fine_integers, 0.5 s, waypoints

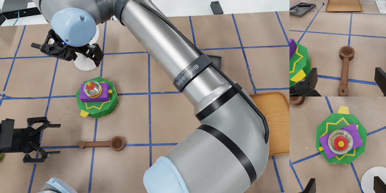R 571 212 248, -1 0 -100, 34 94 0, 87. L 315 306 162, 12 -84 -53, -99 -14 -1, 88. Camera 180 -19 796, 41 4 -91, -2 -100 -5
57093,21195,24828,-5353,-30878,-15,8679,31495,30558,16225,17350,-15110,9723,8758

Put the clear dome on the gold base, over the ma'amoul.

57168,21200,24646,-5348,-30856,5,8759,31492,30552,16217,17348,-15110,9720,8757
